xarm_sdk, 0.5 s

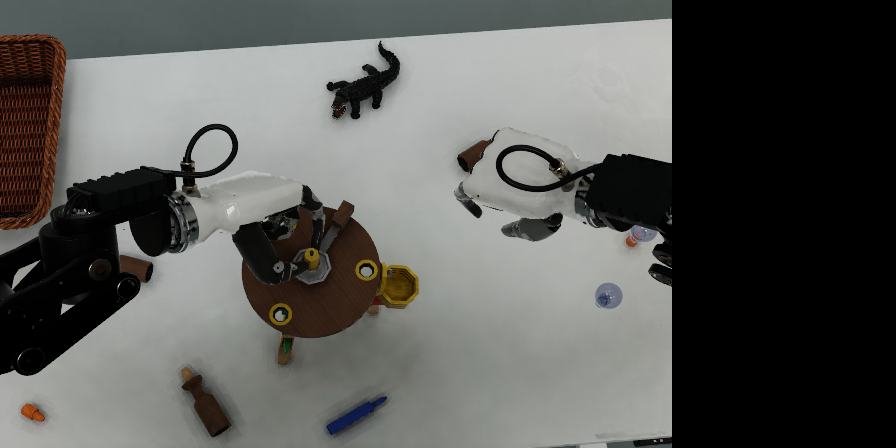R 391 -182 182, -30 25 -92, 63 78 1, 26, tips -66 118 167, -74 168 184, -68 118 134, -87 121 123, -107 124 112. L 368 13 188, -47 -62 -62, 83 -54 -9, 14, tips 29 118 189, 31 170 199, 38 127 148, 59 132 142, 80 136 135. Camera 102 10 931, 37 -3 -93, -9 -100 0
right.set_servo_cartesian([391.3, -182.0, 181.6, 179.6, -22.6, 141.3])
right.set_gripper_position(238)
right.move_thumb(-65.8, 118.2, 166.8)
right.move_index(-74.1, 168.5, 184.4)
right.move_middle(-67.8, 117.6, 134.5)
right.move_ring(-87.4, 120.5, 123.1)
right.move_little(-107.0, 123.7, 112.3)
left.set_servo_cartesian([367.6, 12.9, 187.6, -171.6, 51.1, 63.4])
left.set_gripper_position(132)
left.move_thumb(29.3, 117.9, 188.8)
left.move_index(31.4, 170.4, 199.0)
left.move_middle(37.7, 126.9, 148.3)
left.move_ring(59.1, 131.7, 141.6)
left.move_little(80.5, 135.5, 135.3)

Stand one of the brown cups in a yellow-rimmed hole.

right.set_servo_cartesian([391.6, -182.3, 181.8, 179.6, -22.6, 141.3])
right.set_gripper_position(283)
right.move_thumb(-65.8, 118.7, 166.5)
right.move_index(-74.1, 167.7, 184.3)
left.set_servo_cartesian([370.8, 21.3, 198.7, -171.7, 51.1, 63.4])
left.set_gripper_position(284)
left.move_thumb(29.2, 116.3, 188.9)
left.move_index(31.3, 176.8, 199.7)
left.move_middle(37.6, 126.9, 148.2)
left.move_little(80.4, 135.5, 135.2)
